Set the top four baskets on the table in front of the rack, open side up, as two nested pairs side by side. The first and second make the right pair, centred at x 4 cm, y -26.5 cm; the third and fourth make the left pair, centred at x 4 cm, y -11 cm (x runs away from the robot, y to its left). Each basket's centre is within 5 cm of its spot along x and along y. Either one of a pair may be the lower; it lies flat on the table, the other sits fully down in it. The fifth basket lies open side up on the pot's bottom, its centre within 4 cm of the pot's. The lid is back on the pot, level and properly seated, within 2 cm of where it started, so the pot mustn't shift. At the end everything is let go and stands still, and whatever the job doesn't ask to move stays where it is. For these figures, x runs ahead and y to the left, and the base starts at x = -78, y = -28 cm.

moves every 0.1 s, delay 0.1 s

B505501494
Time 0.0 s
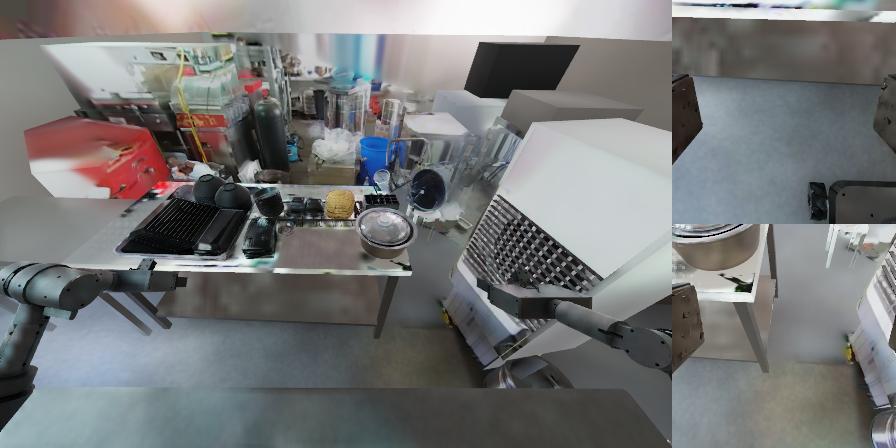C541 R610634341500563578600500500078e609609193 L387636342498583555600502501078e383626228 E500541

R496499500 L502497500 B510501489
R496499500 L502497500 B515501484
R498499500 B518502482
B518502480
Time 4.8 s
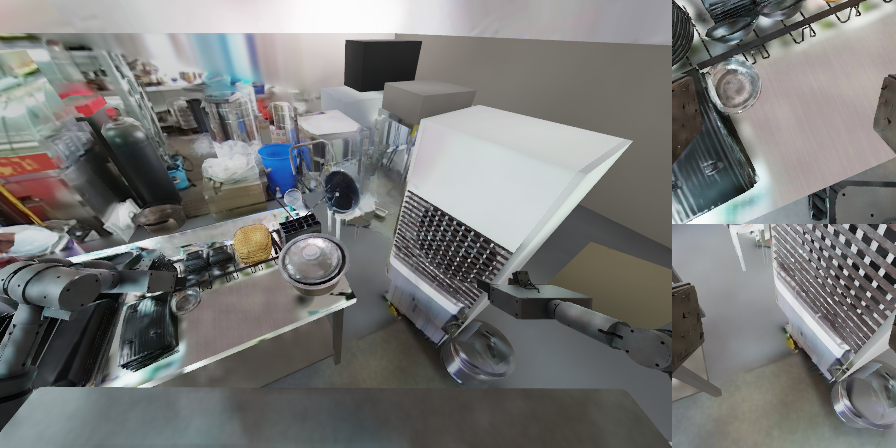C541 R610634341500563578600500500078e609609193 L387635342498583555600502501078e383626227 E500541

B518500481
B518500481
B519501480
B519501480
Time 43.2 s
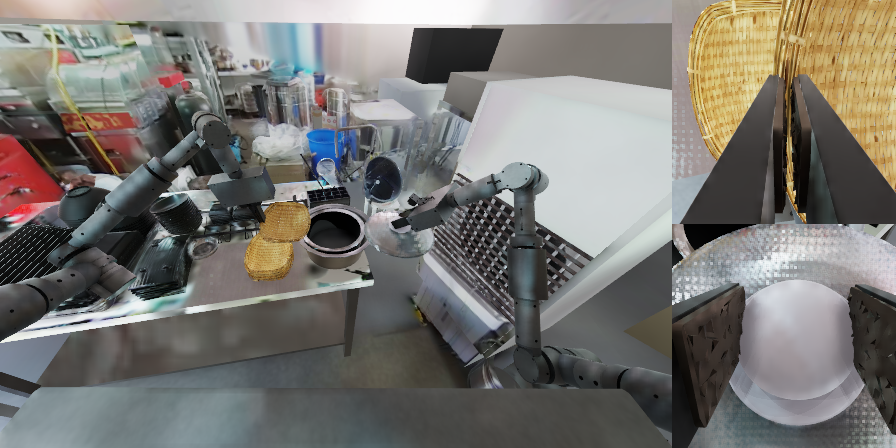C541 R549613380447574542563501578039e598623287 L446618389517598511598483503002e377587325 E500541

R503500499 L542500519503504506500
L543500519503505506500
L543499519503505505500
L543499518503504505500
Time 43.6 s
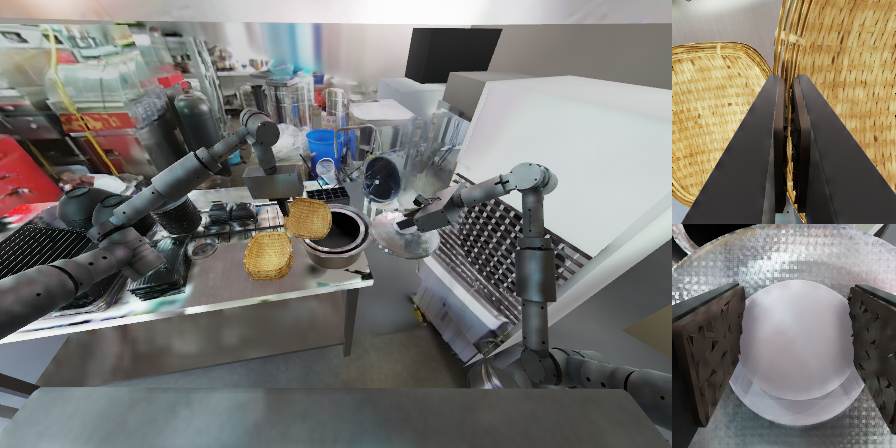C541 R552613380448574542563500578039e601623287 L466618398508599514600492496001e396579333 E500541

L542499518503504506500e550480508
L535498514502504505500e543484504
L528498510501503503500
L515499505
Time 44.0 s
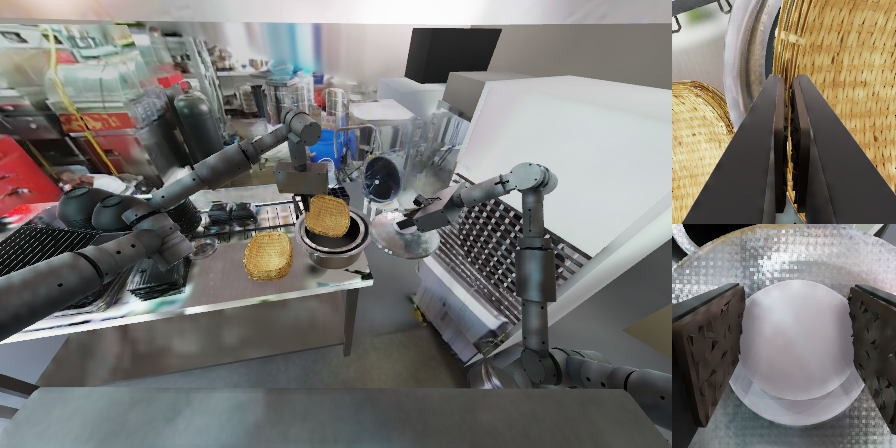C541 R551613380448574542563500577039e601623287 L480619404502599516600499490001e411573335 E500541

L504499501
hold
hold
hold
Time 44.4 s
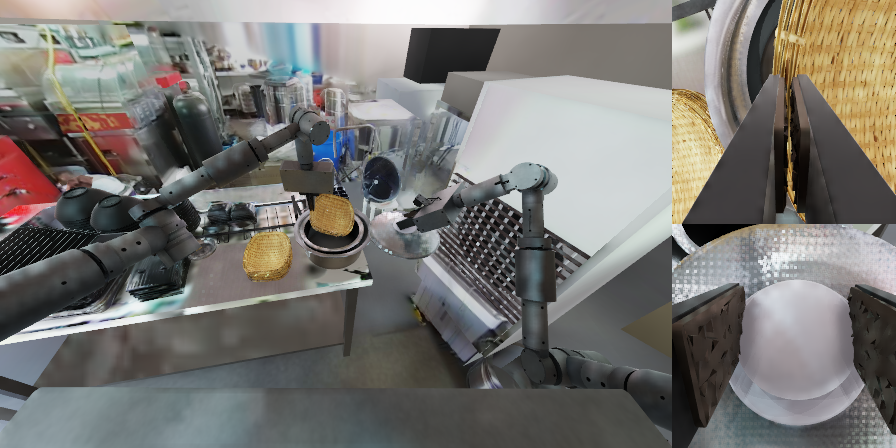C541 R551613380448574542563500577039e601623287 L482618404502599517599500490001e414571335 E500541

hold
L500512500
L500525500
L500530500
L500530500
L500528500
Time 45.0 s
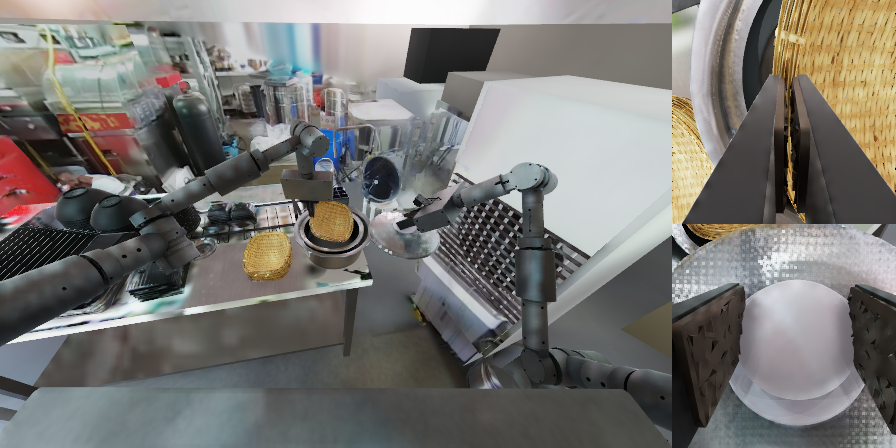C541 R551613380448574542563500577039e601623287 L481627405502598517600500490001e414575334 E500541

L499526499
L500524499
L500524499
L500524499
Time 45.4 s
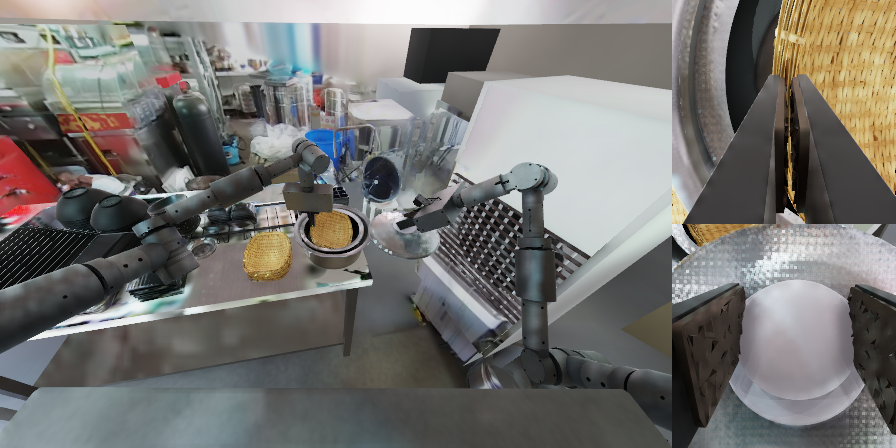C541 R551613380448574542563500577039e601623287 L481639405502598517600500490001e413580332 E500541

L500525500
L500523500
L500520499
L500511499
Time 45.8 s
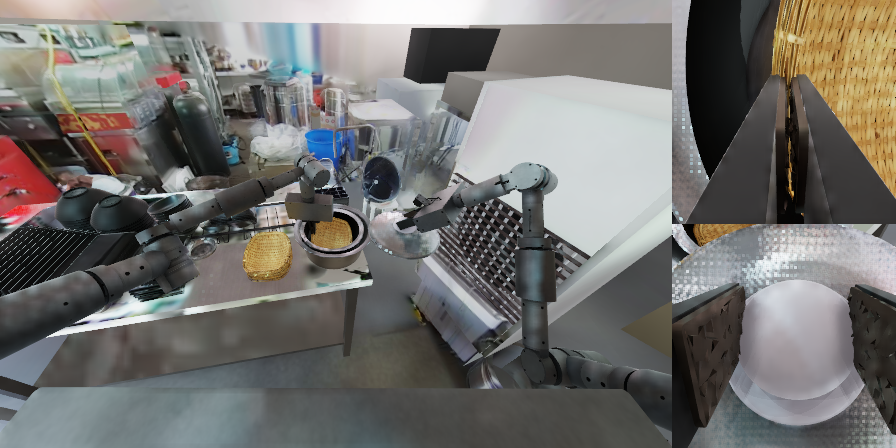C541 R551613380448574542563500577039e601623287 L481647405502599517599500489001e414583330 E500541

L500504500
hold
hold
hold
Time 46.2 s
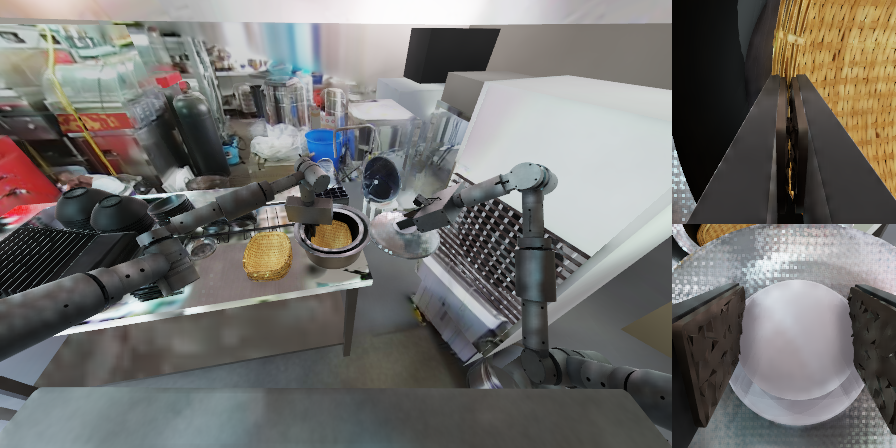C541 R551613380448574542563500577039e601623287 L481650405502599517599500490000e414584330 E500541

L500500500500500500514
L500500500500500500514
L500500499500500500505
hold
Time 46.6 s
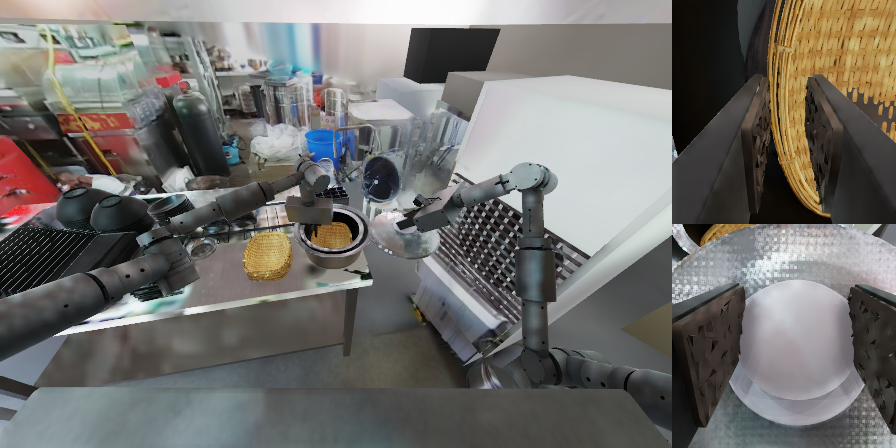C541 R551613380448574542563500577039e601623287 L481650405502599517599500490014e414584330 E500541

hold
hold
L500488500
L500476500
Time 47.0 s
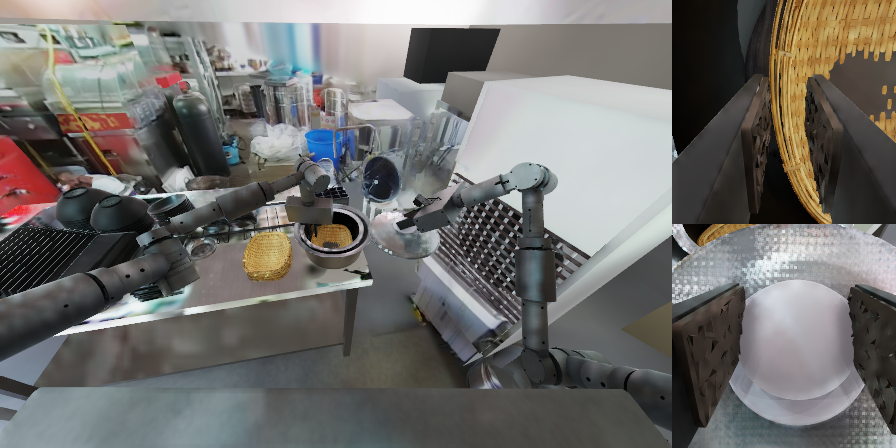C541 R551613380448574542563500577039e601623287 L481648404502599517599500489014e414583330 E500541

L501466500
L500462501
L499455500501500500505
L498449499501500500505
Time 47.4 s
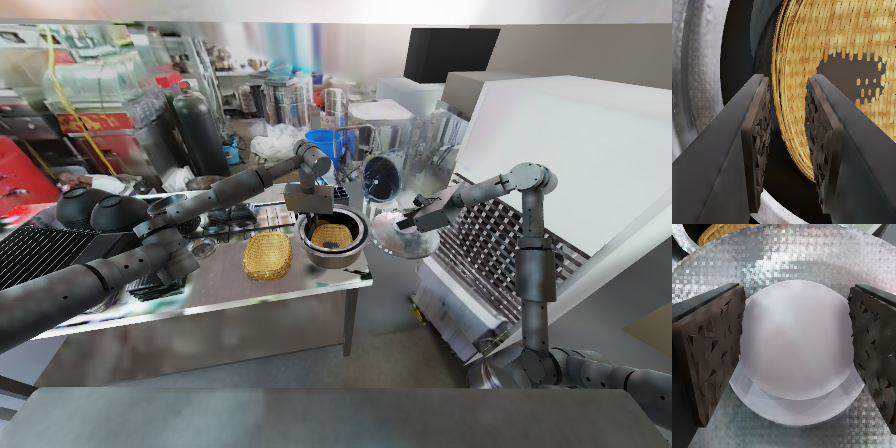C541 R551613380448574542563500577039e601623287 L481635404501599517599500489016e412579332 E500541

L484459491504505498512
L470471482508509497510
L460487475509510497514e445535483
L454496474510511497511e441539475
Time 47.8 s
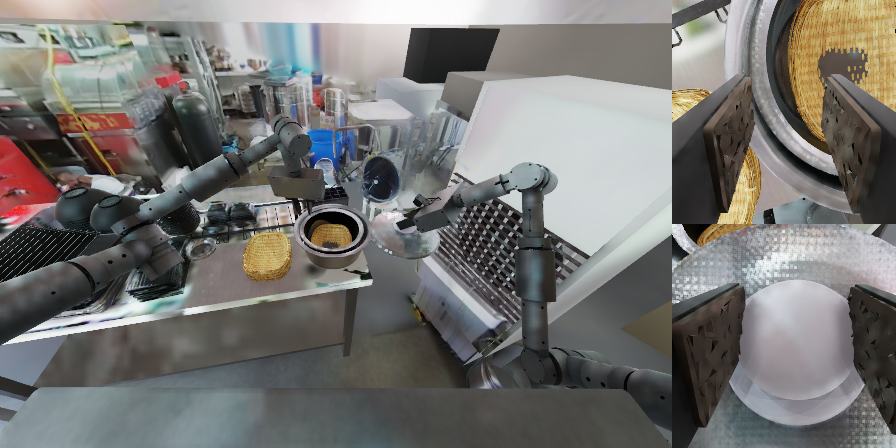C541 R551613380448574542563500578039e601623287 L474618399507597525598498480033e400580332 E500541

L452501472510511497514
L453501472510511497511
L453501473510511497514
L453499472510511496511
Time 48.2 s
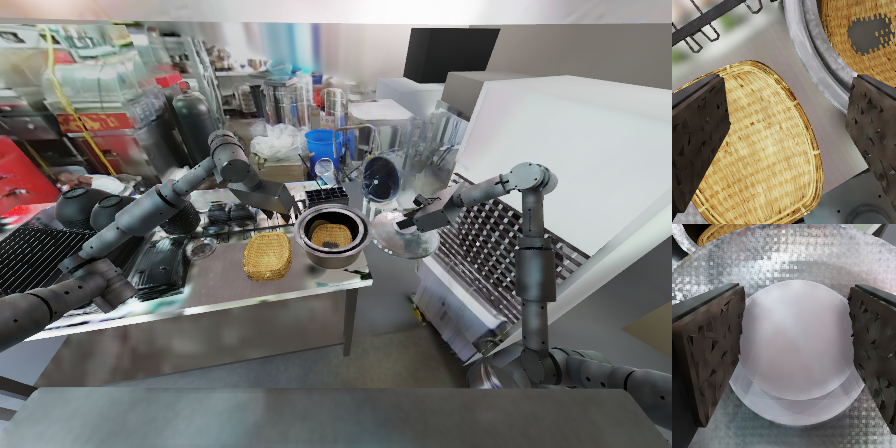C541 R551613380448574542563500578039e601623287 L455617388517591538593498463055e375593319 E500541

L455500473509510497513
L456500474509510497510
L467500481507507498508e465512454
L476502486504504499505e479509465
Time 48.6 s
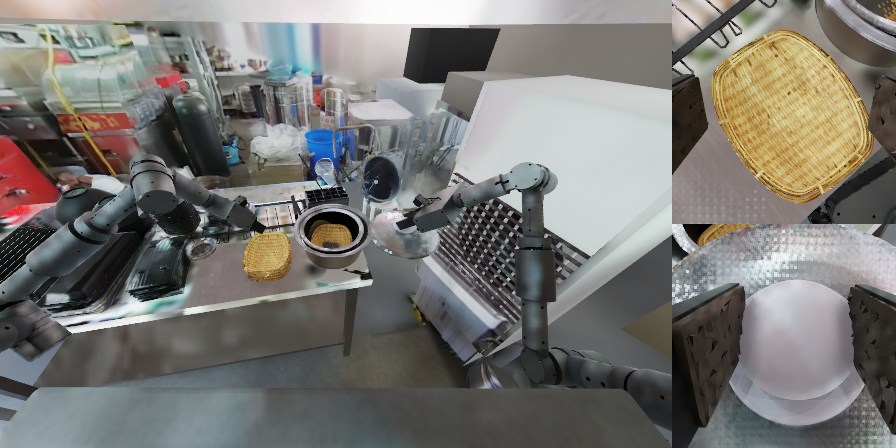C541 R551613380448574542563500578039e601623287 L437615378528584547586499449074e353599301 E500541

L488501492502502499500
L497501497
hold
hold
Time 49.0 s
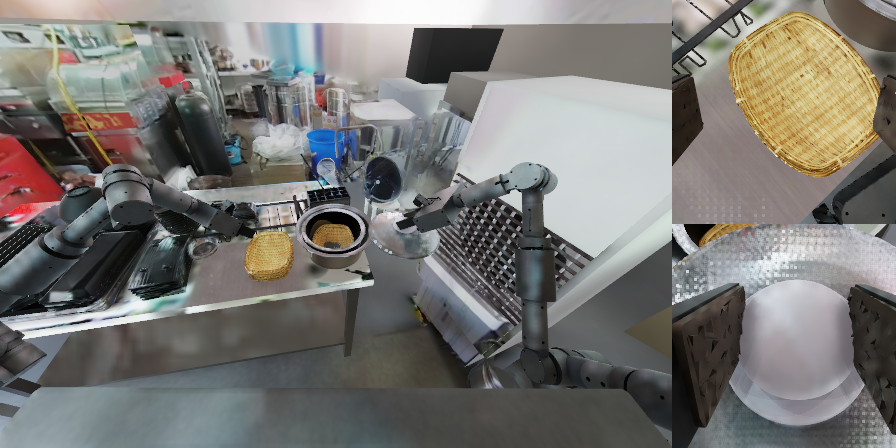C541 R551613380448574542563500578039e600623287 L433615375531582548585500447077e348601293 E500541

hold
R487502506 L498506501496496499494
R474503512 L495512502492492498494
R460502518 L493517503489488498488
R452502522 L492521503486485497488
R448502523 L492522503485484496488
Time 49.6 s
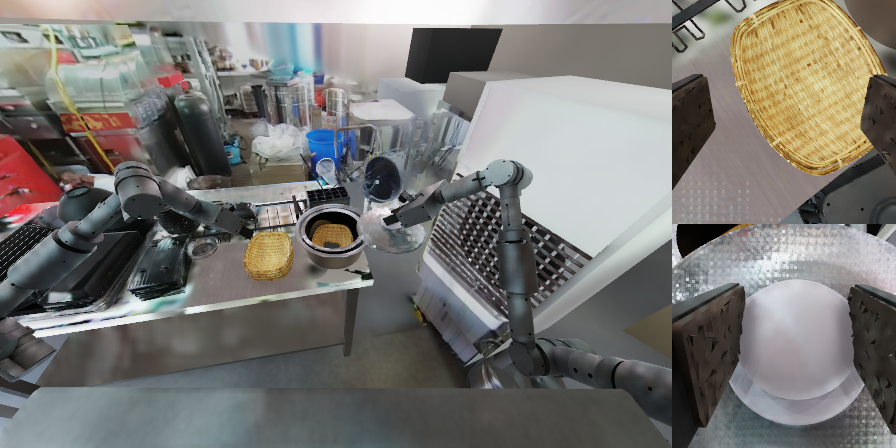C541 R537614388448574543564501577039e593620292 L430622376526588540592490462062e351602296 E500541

R448502524 L492522504485484497488
R449503523 L492523504485484497488
R448502524 L492522504485484496488
R448503523 L494525504487485497488
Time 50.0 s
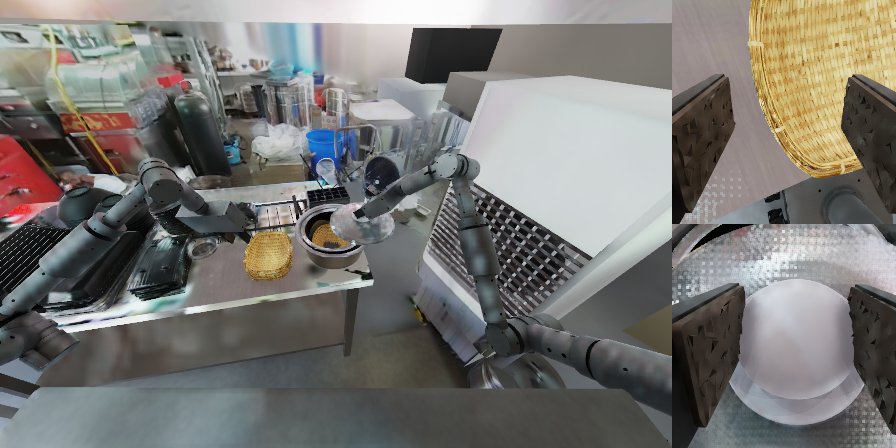C541 R516616398448574543564501577039e583615299 L426632378523594525597479490043e357604299 E500541

R449503523 L496528505488487498488
R458509519 L500525504493492498489
R466515515 L503521503497497499494e510509496
R483521507 L503519502e508509495
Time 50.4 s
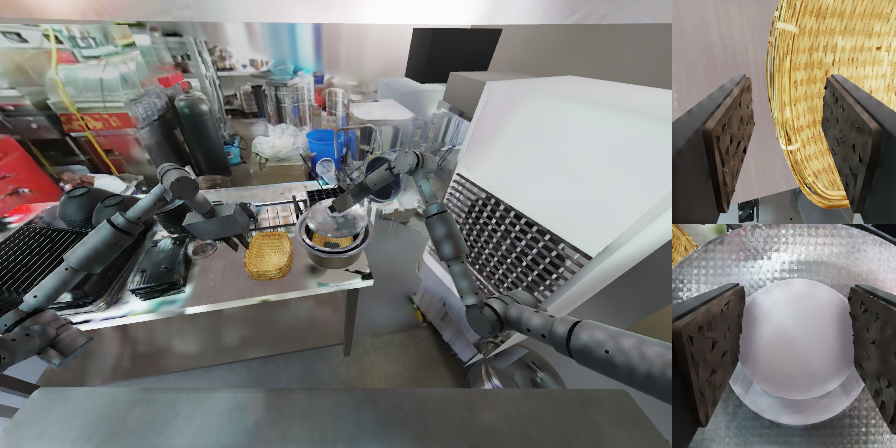C541 R499618406448574543564500577039e576609304 L425641379522596517597477505029e360606300 E500541

R496523501 L504517502
R500514500 L503509501
R500505500 L501503500
hold
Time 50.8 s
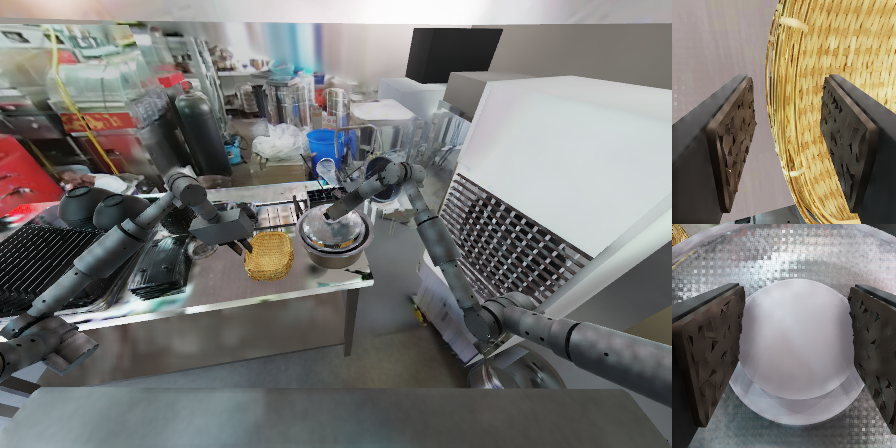C541 R496626406448574542563500577039e574610303 L426646380522596516597477506028e362608298 E500541

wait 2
L500503500
L500505500
L500503500500500500494
L500501500500500500494
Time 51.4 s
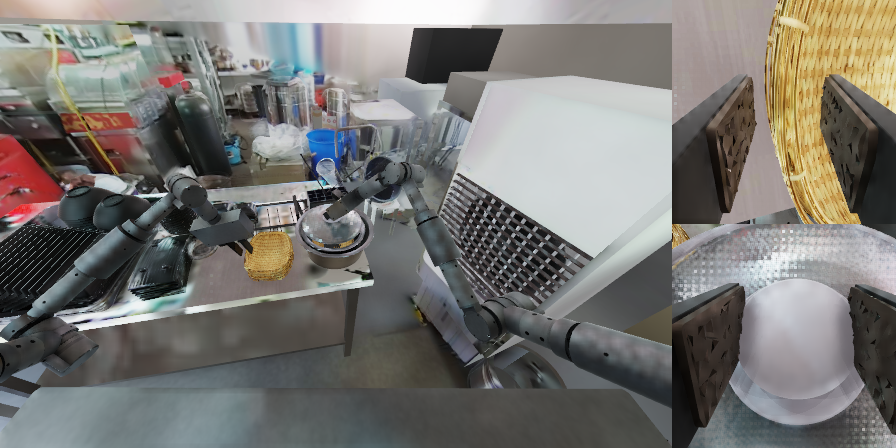C541 R496626407448574542563500577039e574610303 L426647380522596516597476506026e363608298 E500541

L500501500500500500488
L500501500500500500488
L500500500500500500491
L500500500500500500492
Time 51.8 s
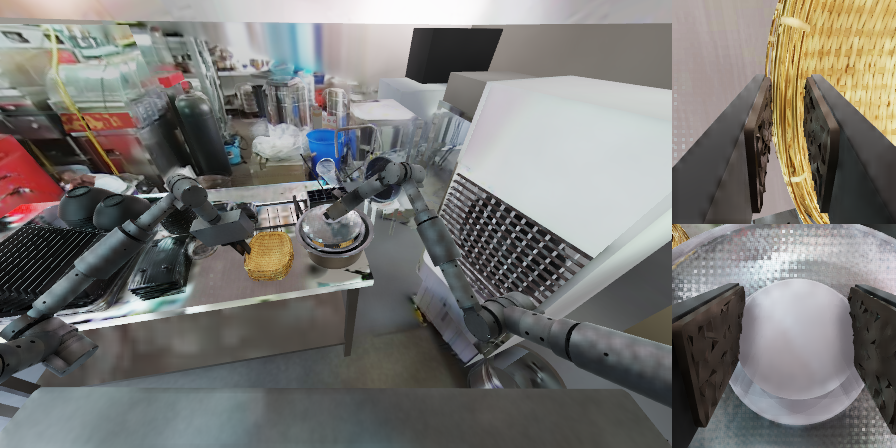C541 R496626407448574542563500577039e574610303 L426647380522596516597476506010e363608298 E500541

L500501500500500500495
hold
hold
hold
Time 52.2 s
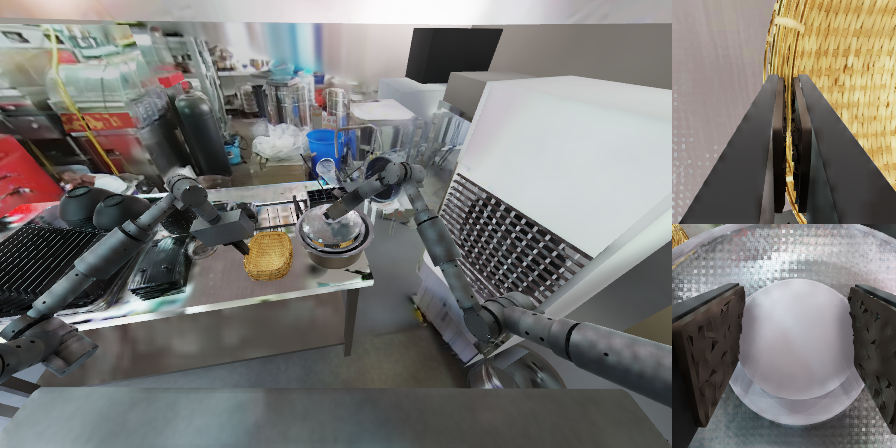C541 R496626407448574542563500577039e574610302 L426647380522596517597476506002e362608298 E500541

hold
R500504500 L500488500
R500508500 L500476500
R500510500 L493471498
R501510500 L485471497499499499500
R501508500 L466482493498497499500
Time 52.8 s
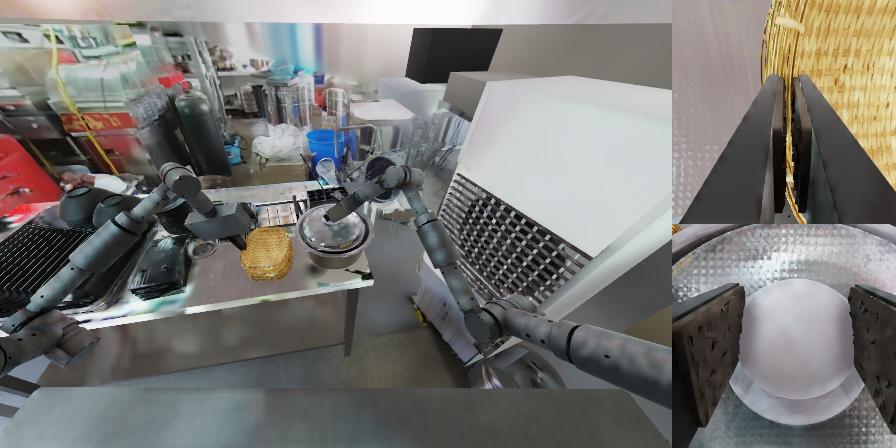C541 R497628407448574543564500577039e575611302 L425639379523596515597476506002e361606300 E500541

R500506499 L451494490498497499500
R499505499 L444501487497497499500
R500505500 L445501487497496499500e478501475
R501503500 L445501487497496499500e481501476
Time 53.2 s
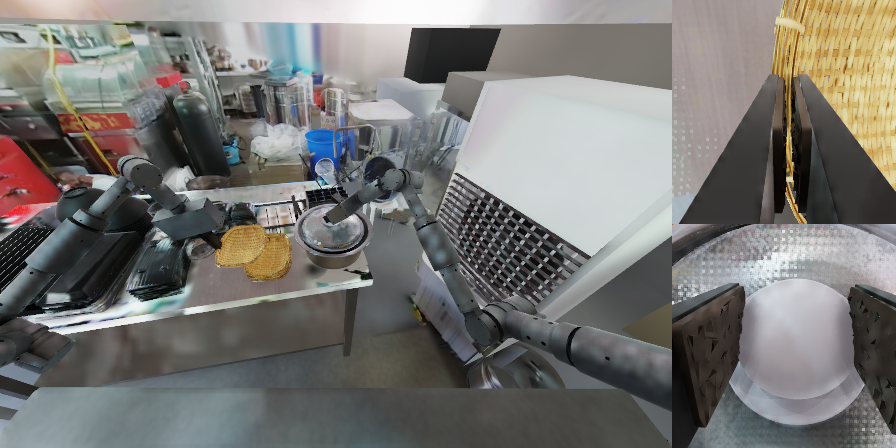C541 R496630407447574543563500577039e575611301 L405635375524596513596475511002e352605294 E500541

L446502487497497499500
L461520491498498499500
L476538494
L490537496
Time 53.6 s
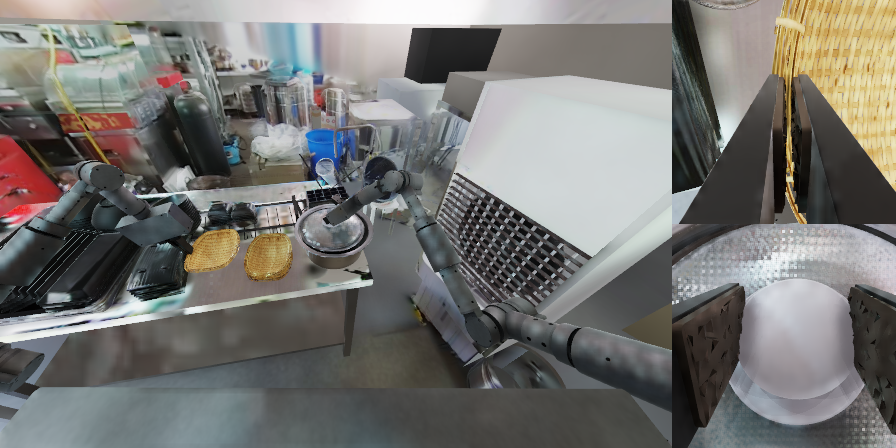C541 R496631406448574543563500578039e575612300 L385642371525596512595474515002e345605284 E500541

L497529498
L500515499
L500505499
hold
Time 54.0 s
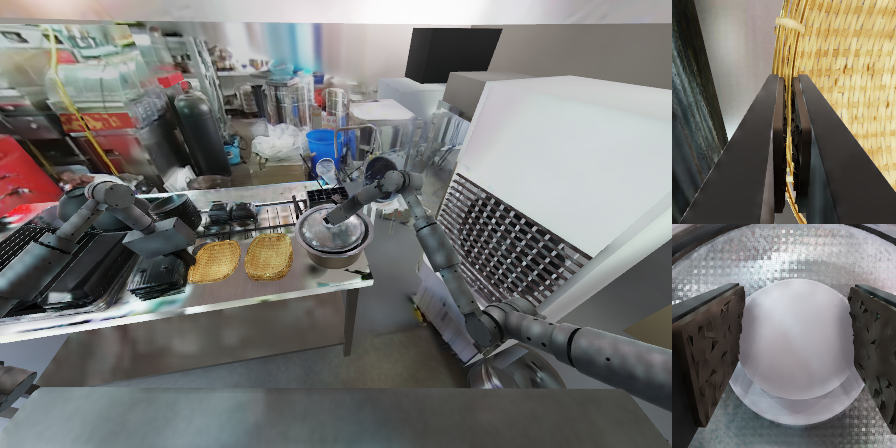C541 R496631406448574543563500578039e575612300 L384650370524596511595474515002e345607279 E500541

hold
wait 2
L504507494
L507513488
L505514489
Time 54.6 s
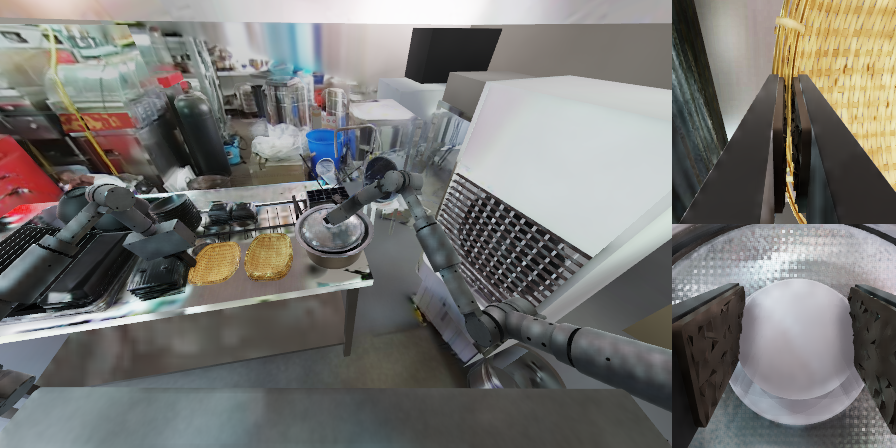C541 R496631406448574543563500578039e575612300 L385651369524596511595474515002e346608278 E500541

L503513494
L501511498
L500510499
L500505499
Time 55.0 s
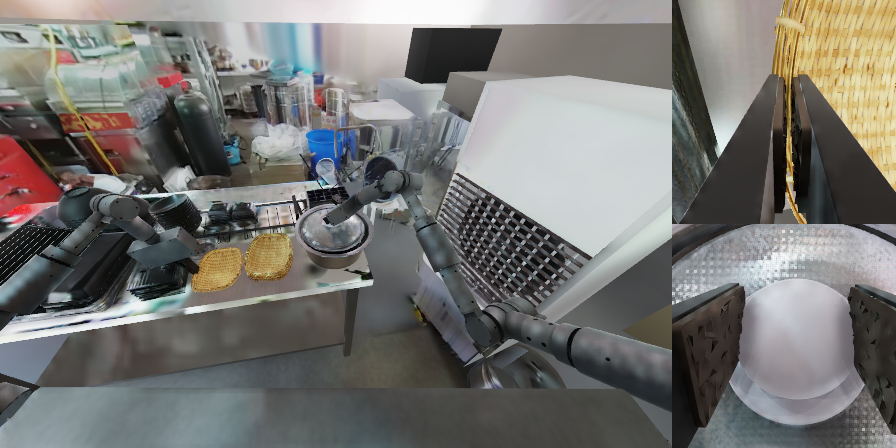C541 R496631406448574543563500578039e575612300 L386656367525596511595474515002e346610274 E500541

hold
hold
hold
R500501500500500500528 L500501500500499500524
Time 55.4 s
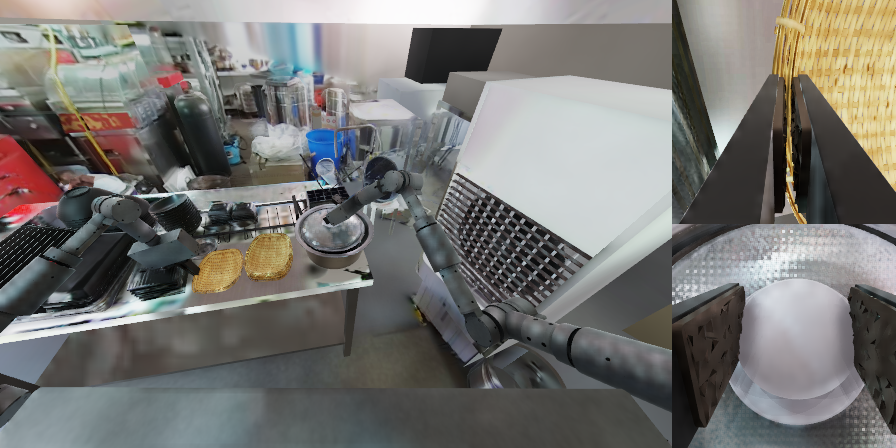C541 R496631406448574543563500578039e575612300 L386657367525596511595474515002e346610274 E500541

R500501500500500500528 L500501500500499500524
R500500500500500500512 L500500500500500500510
hold
hold
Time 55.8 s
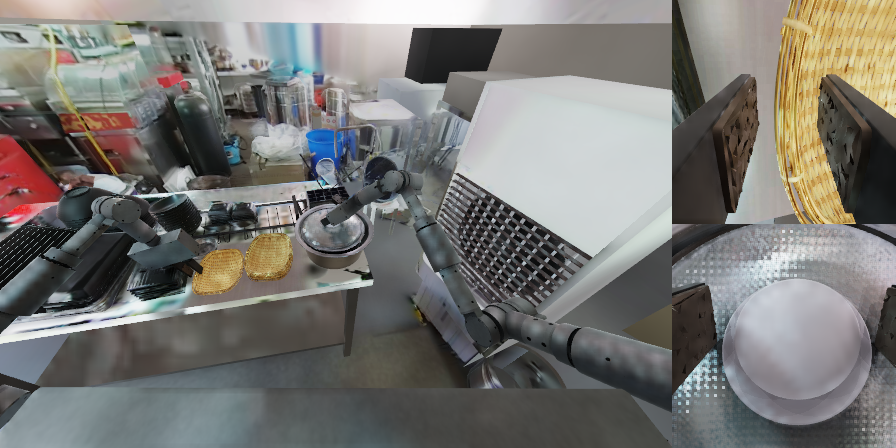C541 R496631406448574543563500578066e575612300 L386657367524596511595474515026e346610274 E500541

hold
R507491495 L497487499
R514482489 L494474497
R518475486 L500465499503503501500
R521472484 L508461500506506502500
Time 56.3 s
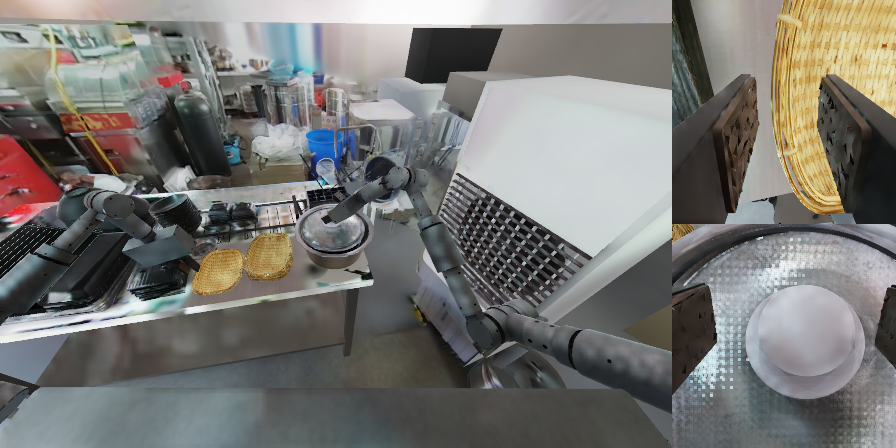C541 R498625403447573543563500578066e576612300 L386651366525596511595474514026e345609275 E500541

R523466482 L528466505511512503515
R525463481 L543474509515516504515
R520470485 L549476510516517504515
R515478489 L550475510516518504511
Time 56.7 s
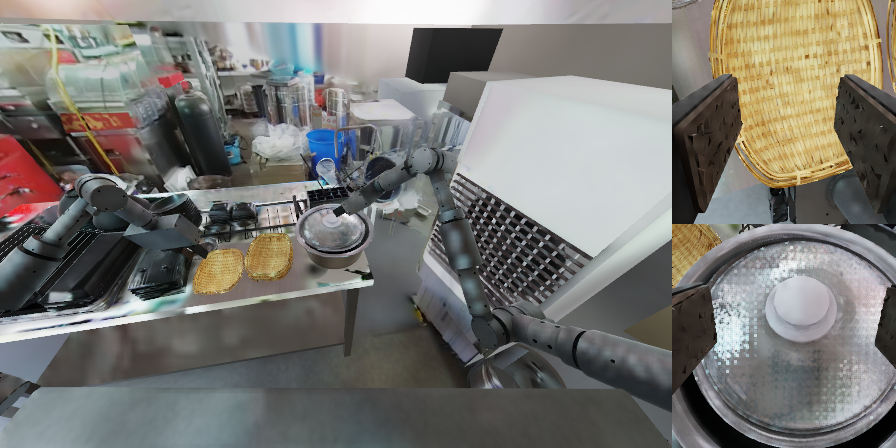C541 R508610395447573543563500578066e578613300 L398636368523594524597478493045e346608278 E500541

R507489495 L550475510516518504514e514505513
R502497499 L550475510516518504511e515505514
L550476509516517503513
L547476509516517503510
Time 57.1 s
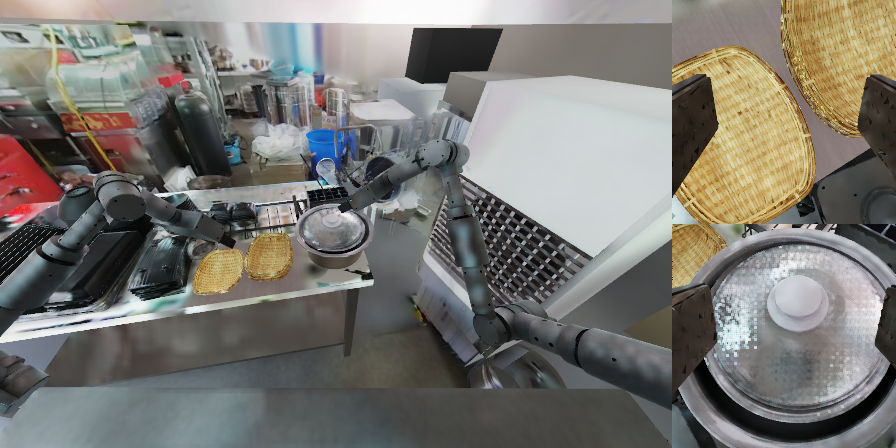C541 R511606393447573543563500578066e579613301 L419626372526588539592489463066e350609284 E500541

L536482507512513503508
L526487505508509502505
L513494502504505501500
L504498501
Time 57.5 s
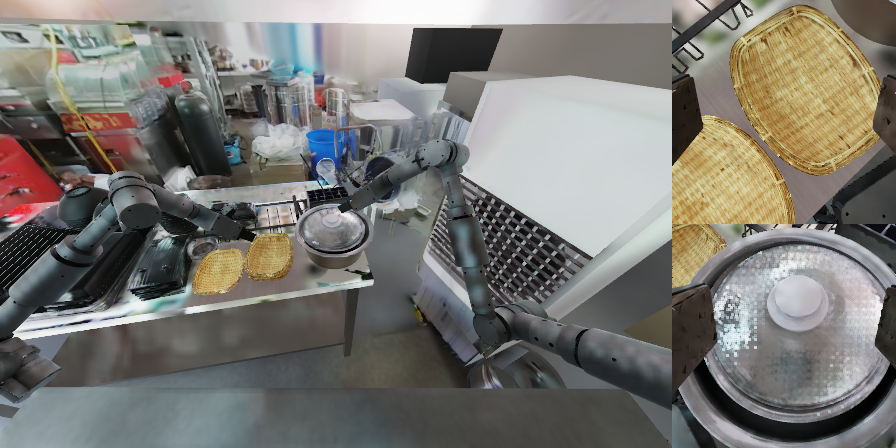C541 R511606393447573543563500578066e579613301 L432619375531582548585499447077e353608289 E500541

hold
hold
L497506501496496499494
L494512502492492498494
L492518503488488497488
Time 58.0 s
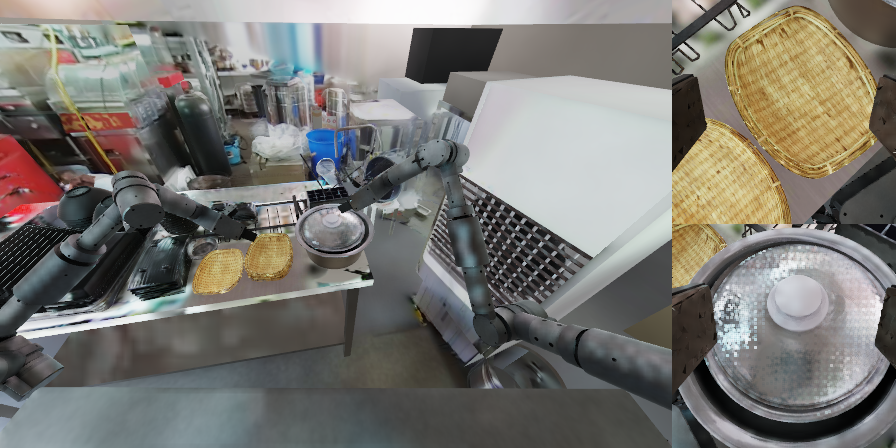C541 R511606393447573543563500578066e579613301 L433621375530583546586497449073e354608290 E500541

L492521503485485496488
L491522504484484495488
L491523504485484495488
L491523504484484495488
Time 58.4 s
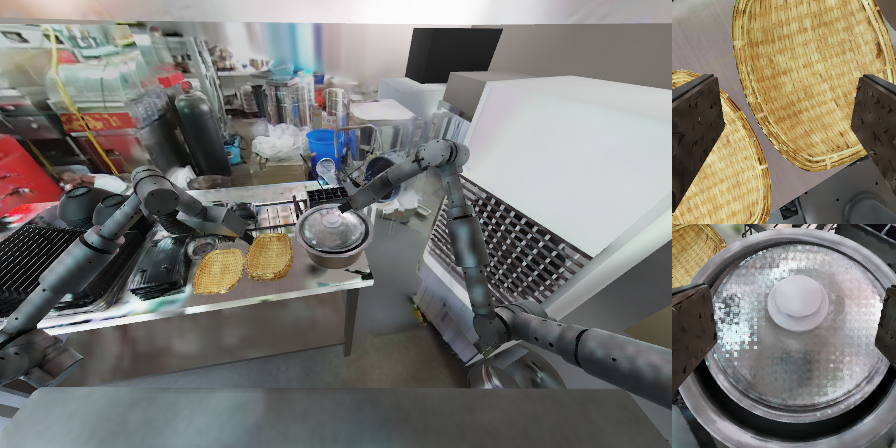C541 R511606393447573543563500578066e579613301 L429630377526591533594483472055e359610293 E500541

L491523504484484495488
L493525505485485496488
L494527504486487496488
L499524504492492498489
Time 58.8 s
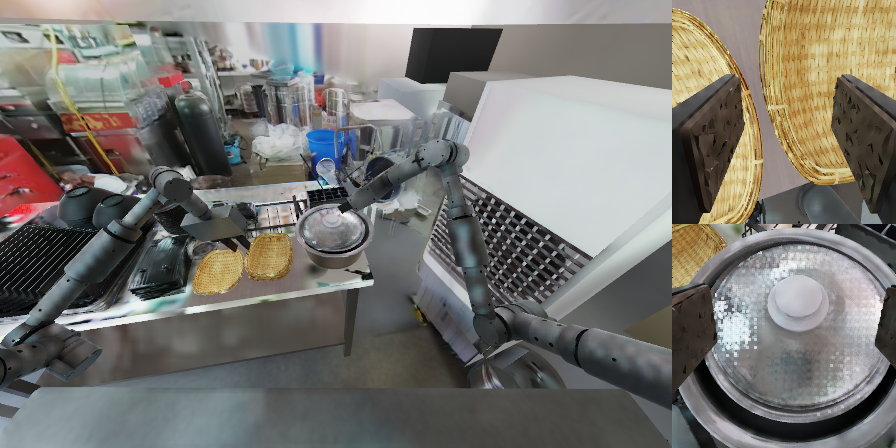C541 R511606393447573543563500578066e579613301 L425641378526595518596473499036e364611296 E500541

L504521504497497499494
L505519503
L505518502e508507495
L503510501e507505497
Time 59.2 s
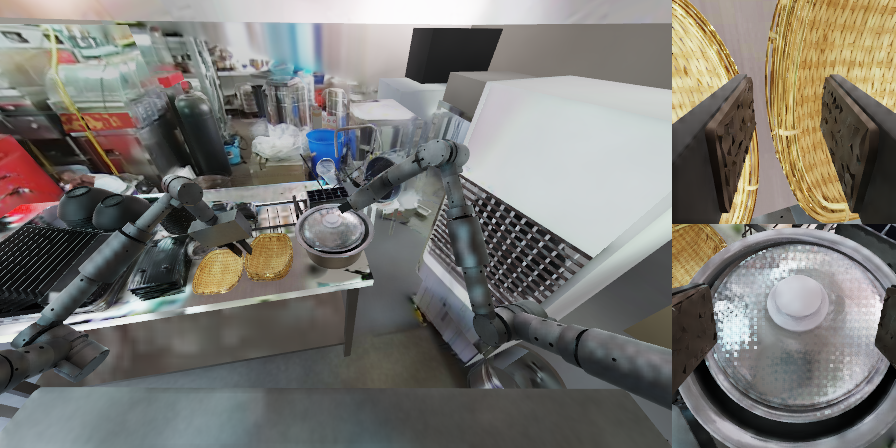C541 R511606393447573543563500578066e579613301 L426649380527595514596472507028e367612296 E500541

L502503500
hold
hold
L500501500500500500494
L500502500500500500494
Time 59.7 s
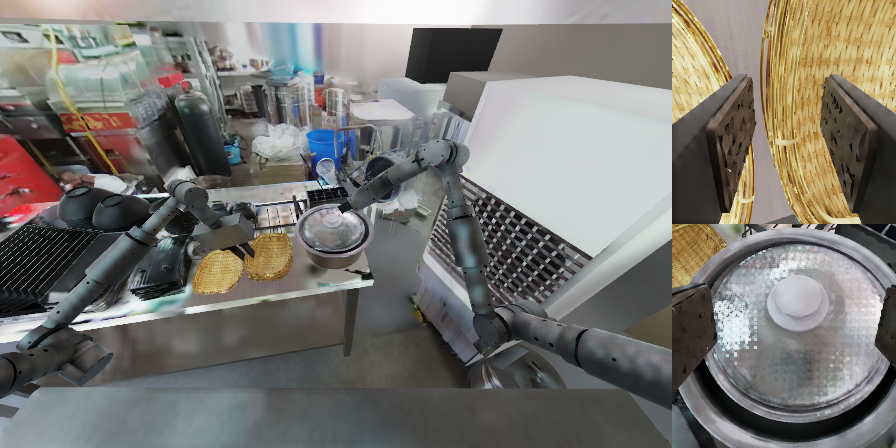C541 R511606393447573543563500578066e579613301 L427651380527595513596472506026e368613295 E500541

L500502500500500500488
L499501500500500500488
L500500500500500500491
L500500500500500500492
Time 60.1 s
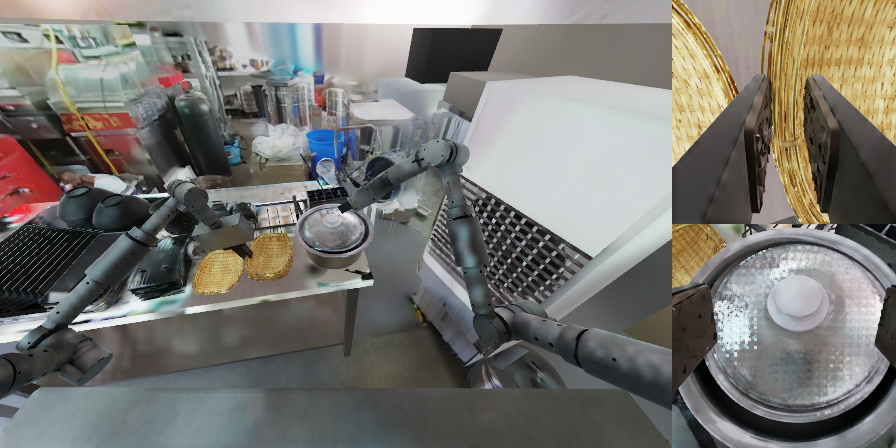C541 R511606393447573543563500578066e579613301 L427652380527595513596472506008e368613295 E500541

L500501500500500500495
L500501500500500500495
L500500500500500500495
L500500500500500500495
L500490500500500500504
L500480500
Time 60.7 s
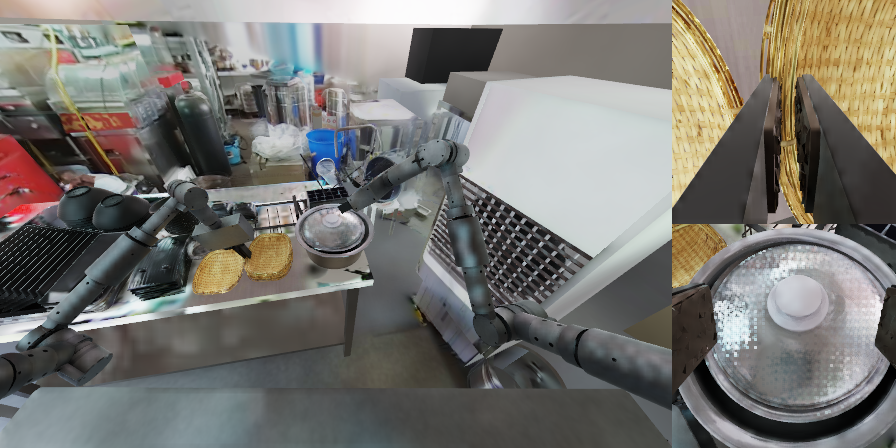C541 R511606393447573543563500578066e579613301 L427651379527595513596472506005e368613295 E500541

L496473499
L492471497
L476481492499499501500
L461491487
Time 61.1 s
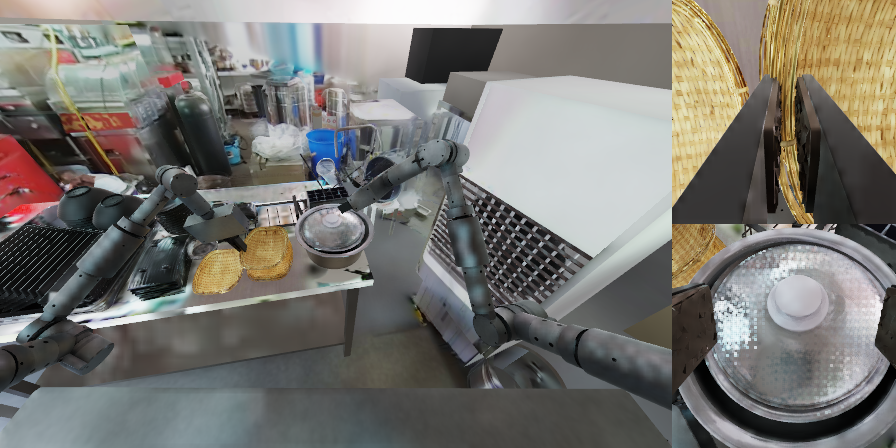C541 R511606393447573543563500578066e579613301 L424641378527595513596472506005e366611297 E500541

L454498484499498501500
L452501483498498501500
L452501482
L453501483498499501500e483501478
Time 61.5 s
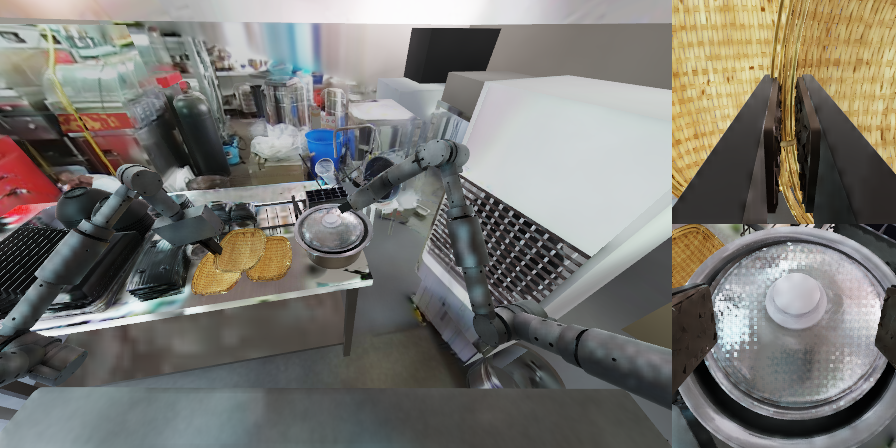C541 R511606393447573543563500578066e579613301 L405639372526596512596473509005e357611290 E500541

L456506484e486502478
L462511486498498500500
L479518492
L493521498
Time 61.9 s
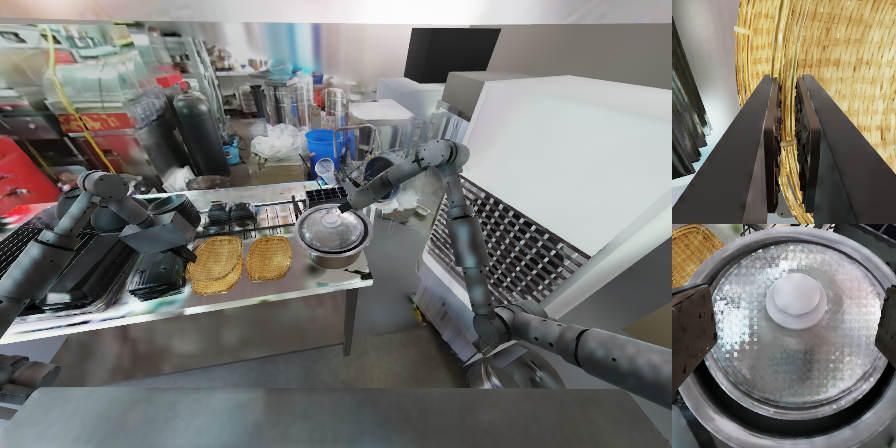C541 R511606393447573543563500578066e579613301 L387643367525596510596474512005e351611281 E500541

L499513499
L500503499
hold
hold
